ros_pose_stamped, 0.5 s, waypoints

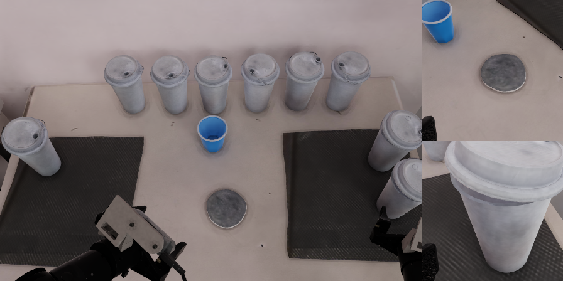R 249 -368 118, 85 -26 -45, -30 -95 -2, 93. L 210 92 203, 56 -53 -64, -68 -73 1, 93. Camera -2 -14 848, 52 2 -86, -1 -100 -3
right_pose: {position: {x: 0.2486, y: -0.3680, z: 0.1185}, orientation: {x: 0.841, y: -0.133, z: 0.520, w: 0.072}}
right_gripper: {position: 0.0926}
left_pose: {position: {x: 0.2103, y: 0.0921, z: 0.2031}, orientation: {x: 0.843, y: -0.328, z: 0.396, w: 0.158}}
left_gripper: {position: 0.0928}

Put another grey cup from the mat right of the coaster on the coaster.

right_pose: {position: {x: 0.2500, y: -0.3694, z: 0.1119}, orientation: {x: 0.847, y: -0.129, z: 0.510, w: 0.075}}
right_gripper: {position: 0.0937}
left_pose: {position: {x: 0.2107, y: 0.0920, z: 0.2023}, orientation: {x: 0.841, y: -0.329, z: 0.400, w: 0.157}}
left_gripper: {position: 0.0937}
